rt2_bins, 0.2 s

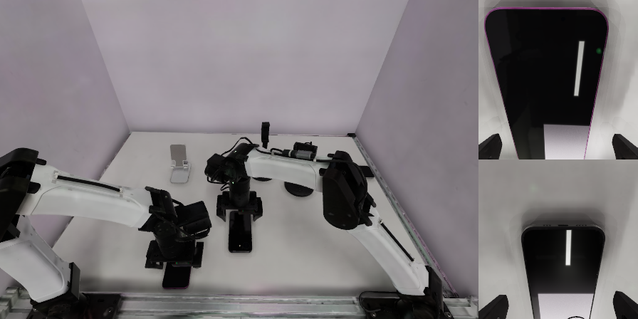R 253 8 46, -1 -1 -100, 1 -100 1, 88. L 110 172 28, 0 1 -100, 3 -100 -1, 94. Camera -175 8 661, 75 0 -66, 1 -100 1

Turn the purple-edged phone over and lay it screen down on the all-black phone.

0 128 128 132 128 128 128 16 128 128 126 128 128 128 0
